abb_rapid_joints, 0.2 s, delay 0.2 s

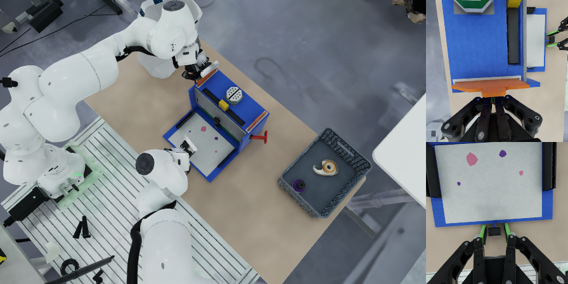R joints 53 8 0 -134 -33 149 82, 366 14 17, 37 -1 -93, -2 -100 1, 41. L joints -45 27 39 -89 -35 110 93, 646 176 141, -1 -28 -96, -100 2 1, 0. Camera 255 -259 1183, 21 20 -96, 68 -73 0
T_ROB_R: MoveAbsJ [52.5,7.6,0.5,-133.7,-32.8,148.6,81.8], vmax, fine, tool0;
T_ROB_R: g_MoveTo 41.2;
T_ROB_L: MoveAbsJ [-45.1,26.7,38.7,-89.5,-35.1,109.7,92.5], vmax, fine, tool0;
T_ROB_L: g_MoveTo 0.0;

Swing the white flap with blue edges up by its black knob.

T_ROB_R: MoveAbsJ [52.6,7.1,0.5,-133.7,-33.3,148.6,82.2], vmax, fine, tool0;
T_ROB_R: g_MoveTo 0.0;
T_ROB_L: MoveAbsJ [-45.2,26.4,38.9,-89.3,-35.1,109.5,92.5], vmax, fine, tool0;
